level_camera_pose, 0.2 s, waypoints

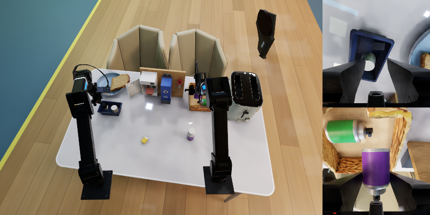R 211 981 741, 6 82 56, -100 1 8, 47. L -415 997 691, 17 99 3, -15 0 99, 38. Camera 1101, -2 84 53, 100 3 0
R553745435506582556400501508047 L396749423517599503485500599038

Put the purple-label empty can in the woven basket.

R559745441503586552400500505002 L396749423516599503486499599039
